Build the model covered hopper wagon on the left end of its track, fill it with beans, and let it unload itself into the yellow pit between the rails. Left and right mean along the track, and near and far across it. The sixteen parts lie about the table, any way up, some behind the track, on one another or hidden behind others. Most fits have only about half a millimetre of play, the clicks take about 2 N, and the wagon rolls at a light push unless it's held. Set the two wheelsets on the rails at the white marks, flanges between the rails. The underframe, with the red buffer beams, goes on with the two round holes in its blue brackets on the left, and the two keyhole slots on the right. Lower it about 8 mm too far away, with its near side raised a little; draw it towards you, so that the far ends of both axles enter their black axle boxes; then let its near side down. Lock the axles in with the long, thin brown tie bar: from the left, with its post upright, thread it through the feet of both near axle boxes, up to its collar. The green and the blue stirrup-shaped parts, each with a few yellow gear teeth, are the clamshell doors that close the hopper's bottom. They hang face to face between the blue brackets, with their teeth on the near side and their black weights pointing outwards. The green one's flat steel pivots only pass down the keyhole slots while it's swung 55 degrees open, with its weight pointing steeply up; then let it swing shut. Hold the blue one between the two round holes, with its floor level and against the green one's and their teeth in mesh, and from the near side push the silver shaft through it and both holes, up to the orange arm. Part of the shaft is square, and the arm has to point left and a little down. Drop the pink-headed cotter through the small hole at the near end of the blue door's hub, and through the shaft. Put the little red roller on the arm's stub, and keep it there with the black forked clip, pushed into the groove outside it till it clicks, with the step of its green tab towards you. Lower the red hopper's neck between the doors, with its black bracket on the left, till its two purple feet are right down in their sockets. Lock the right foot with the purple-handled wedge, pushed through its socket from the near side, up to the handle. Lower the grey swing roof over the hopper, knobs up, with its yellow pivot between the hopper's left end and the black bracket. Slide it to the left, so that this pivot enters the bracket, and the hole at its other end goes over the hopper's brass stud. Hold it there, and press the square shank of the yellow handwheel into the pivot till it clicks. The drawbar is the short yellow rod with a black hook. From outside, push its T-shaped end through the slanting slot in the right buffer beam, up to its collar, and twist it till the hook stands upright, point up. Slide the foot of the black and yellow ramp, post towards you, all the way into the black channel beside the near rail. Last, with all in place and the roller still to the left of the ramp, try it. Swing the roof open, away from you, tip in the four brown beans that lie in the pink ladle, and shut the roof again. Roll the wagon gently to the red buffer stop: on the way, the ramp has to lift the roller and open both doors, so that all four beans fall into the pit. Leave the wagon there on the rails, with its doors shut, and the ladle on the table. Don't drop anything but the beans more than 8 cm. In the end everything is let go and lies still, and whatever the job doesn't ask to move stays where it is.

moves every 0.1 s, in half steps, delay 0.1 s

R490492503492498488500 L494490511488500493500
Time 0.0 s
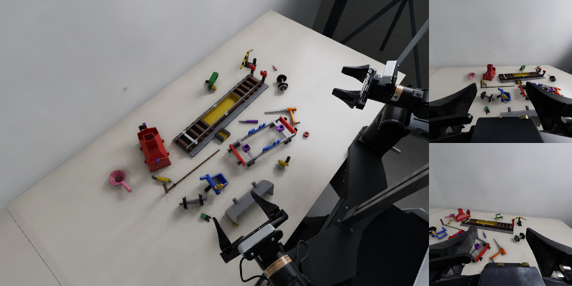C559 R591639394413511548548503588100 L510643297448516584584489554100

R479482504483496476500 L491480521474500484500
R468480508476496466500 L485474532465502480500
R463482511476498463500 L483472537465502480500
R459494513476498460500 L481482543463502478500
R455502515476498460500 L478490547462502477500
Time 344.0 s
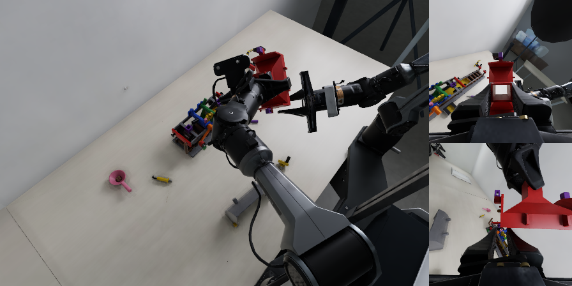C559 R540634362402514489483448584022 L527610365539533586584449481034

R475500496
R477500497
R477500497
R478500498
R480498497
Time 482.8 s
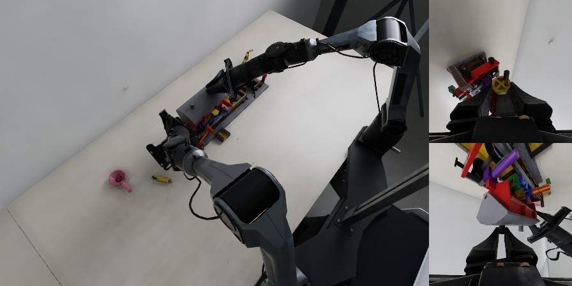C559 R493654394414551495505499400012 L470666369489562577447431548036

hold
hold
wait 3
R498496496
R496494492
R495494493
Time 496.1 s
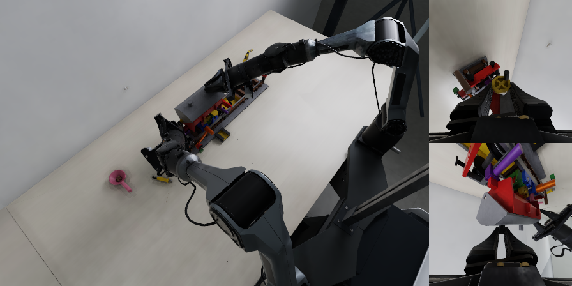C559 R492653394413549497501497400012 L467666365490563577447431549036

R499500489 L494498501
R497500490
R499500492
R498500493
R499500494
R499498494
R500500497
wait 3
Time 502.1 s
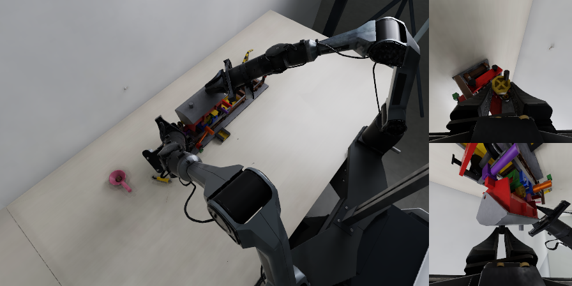C559 R492653393412548495504497400012 L467669366488562577447430548036

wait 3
R498500496
R498500493
R498500493
R498500493
R499500494
R499502494
hold
hold
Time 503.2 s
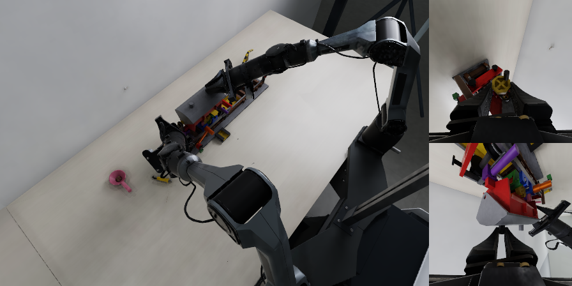C559 R492653393412548495504496400012 L467669366488562577447430548036

hold
hold
hold
L502500501
L502498504
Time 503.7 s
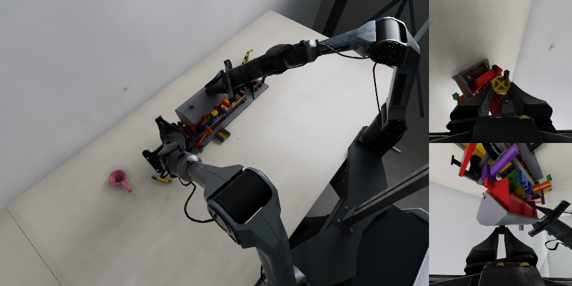C559 R492653393412548495503497400012 L467669366488563577447430548036

L503498505
L507500508
L508500509
L508498509
L508498509
L508498509
L508498509
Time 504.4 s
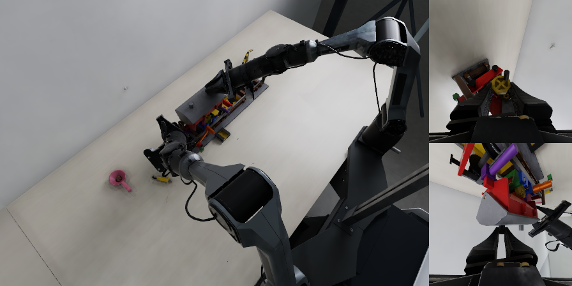C559 R492653393412548496503497400012 L467670367488563577447430549036

L508498509
L508496509
L508496509
L508496509
L508496509
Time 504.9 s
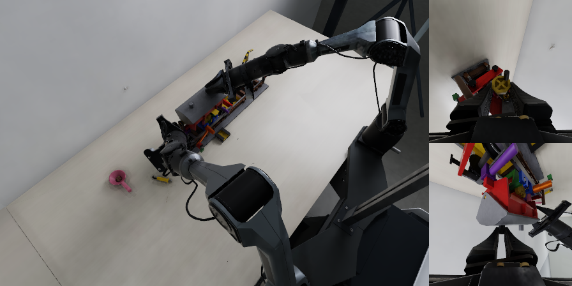C559 R492653393412548496503497400012 L467670367487563577446431548036

L507496508
L500500500500500500490
R498498496 L500500500
R498498496
R498498496
R501498496
R502498497
R502498497
R504498495
R504498495
R502498497
R502498497
hold
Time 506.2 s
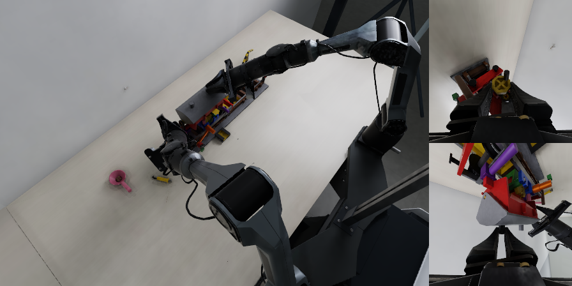C559 R493653393412548496503497400012 L468670367488563577446431548036

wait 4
L500500500
L503500502
L503500505
L507500508
L508500509
L510500510
L505500507
L505500507
L505500507
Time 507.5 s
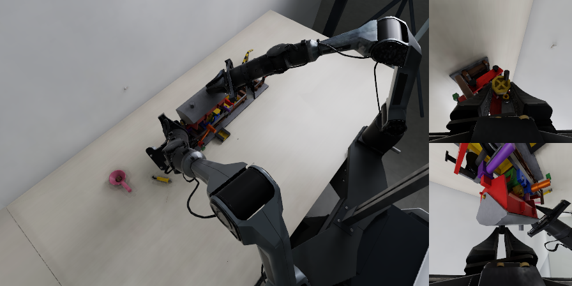C559 R493653393412548496503497400012 L468670368487563576446431548036

L506500505
L505498504
L506500505
L506500505
L505498504
L505498504
L505498504
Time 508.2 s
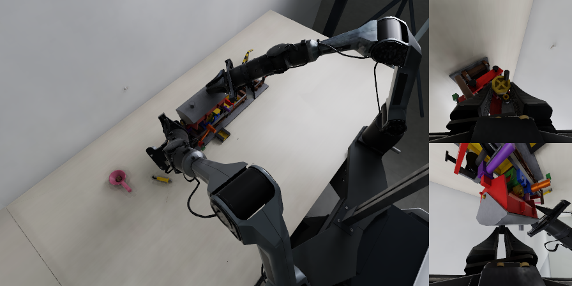C559 R493653393412548496503497400012 L468670368486563576446431548036

L505498504
L505498504
L505498504
L503498502
L503498502
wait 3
L498500496
L495500491
L490500487
L487500484
L485500483
L482500481
L478502477
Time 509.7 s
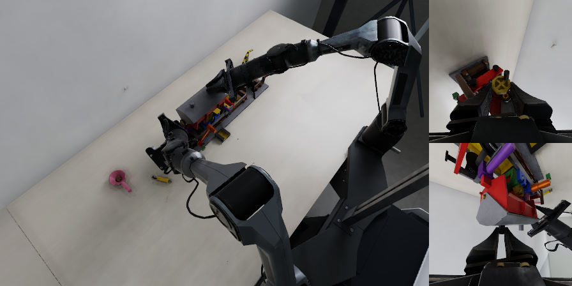C559 R493653393412548496503497400012 L469670368488563577446431548036

L478502477
L478504477
L476504478496496505490
L476504478496496505490
L476504478496496505490
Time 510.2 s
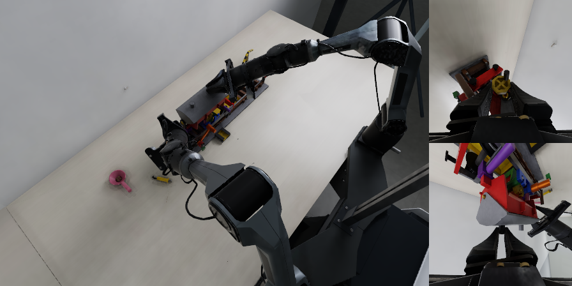C559 R493653393412548496503497400012 L469669368490562578446431548036

L476506478496496505490
L479504481498496503490
L483504483
L486502486
R501502506 L491500493
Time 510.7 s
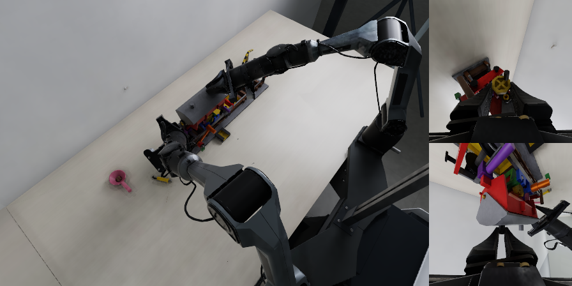C559 R493653393412548496503497400012 L467670366490563577446431549036

R501502506 L493498497
R501502506 L494498498
R501502506 L494498498
R502500504 L496500499
R500500503
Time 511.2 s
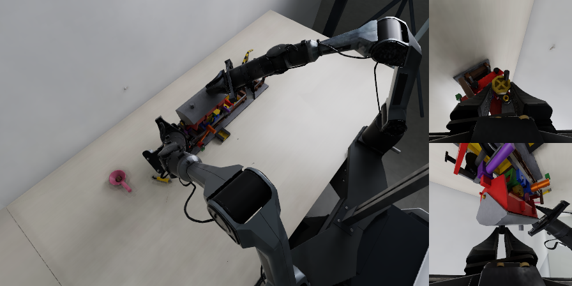C559 R493653393412548496503497400012 L467670366488563577446431548036

R500500503
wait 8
R500502503 L502494501
R499502504 L503488502
L503484502
L503480502
R499504502 L503478505
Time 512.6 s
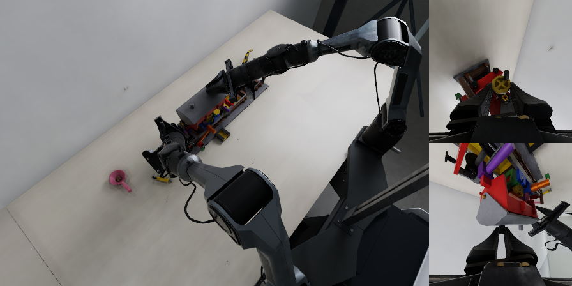C559 R493653393412548496503497400012 L467669365488563577446431548036

R498504503 L502478507
L502482507
L501486506
L501490506
L501490506
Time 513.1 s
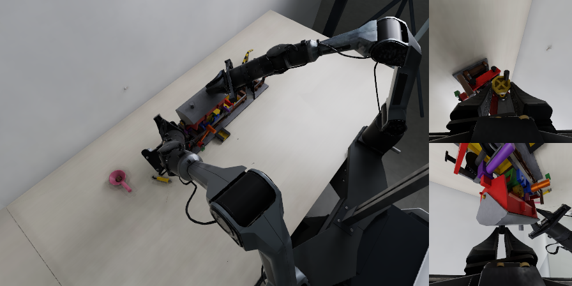C559 R493653393412548496504497400012 L467667365488563577445432548036

L501490506
L501492506
L502494504
L503496502
L503498502
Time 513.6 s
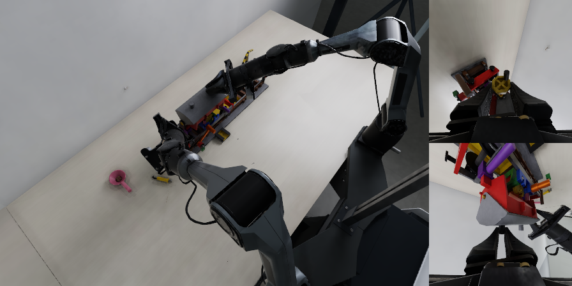C559 R492653393412548495504497400012 L466666366488563577446431548036

hold
hold
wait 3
L503500502
L506500505
L509500507
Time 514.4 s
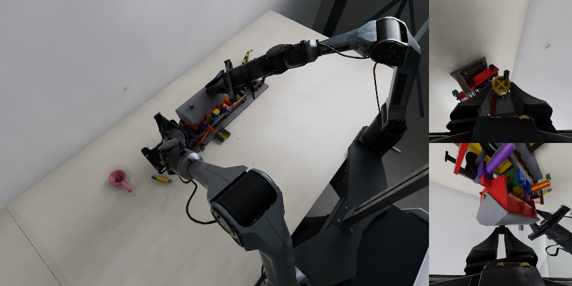C559 R492653393412548495504497400012 L467666366488563577446431548036

L509500507
L505498504
L502498501
hold
hold
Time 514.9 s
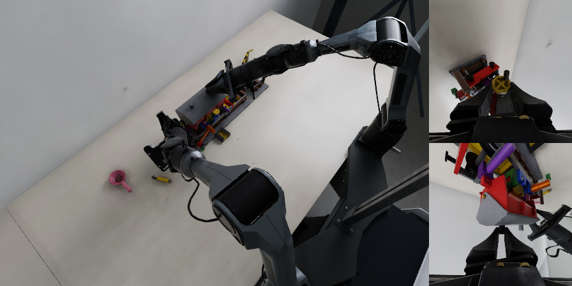C559 R492653393412548495504497400012 L468666367488563577446431548036

L499498502
L498498503
L501498506
L502498507
L504500508
L507500511
L508498512
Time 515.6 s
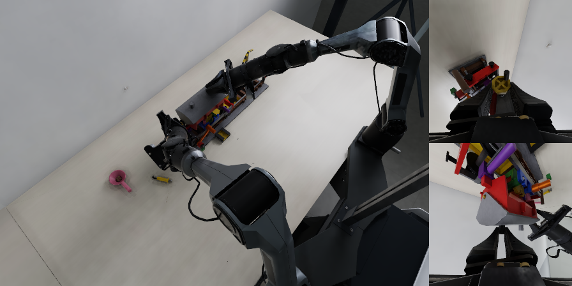C559 R492653393412548496503497400012 L468666368487563576446431548036

L508500512
L511500512
L508500512
L507500508
L502502504
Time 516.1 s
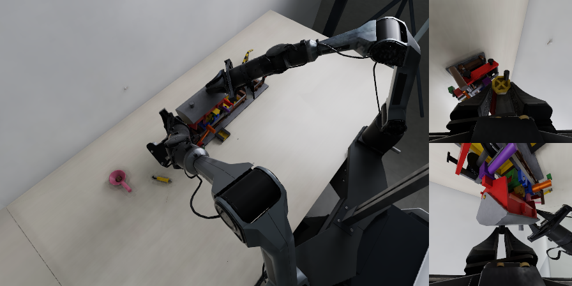C559 R492653393412548496503497400012 L470666369487563577446431548036

L503502505
L503502505
L503502505
L502500504
L502502504
L502500504
L502500504
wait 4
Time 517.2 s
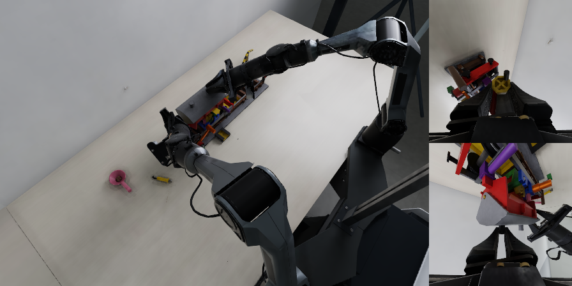C559 R492653394412548496503497400012 L470666370487563577447431548036

hold
L503500500
L506500502
L506500505
L508500506
L509500507
L508502506
L509502507
L511502509
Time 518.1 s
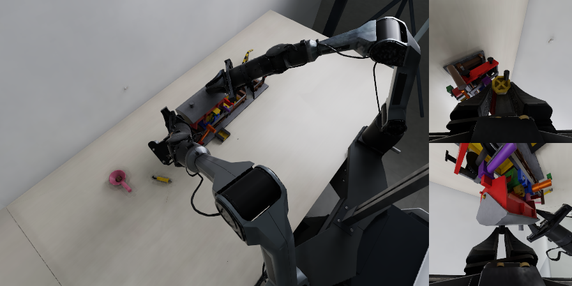C559 R492653394412548496503497400012 L471666371487563577447431548036

L512502510
L512502510
L512502510
L512500510
R501500496 L512500510
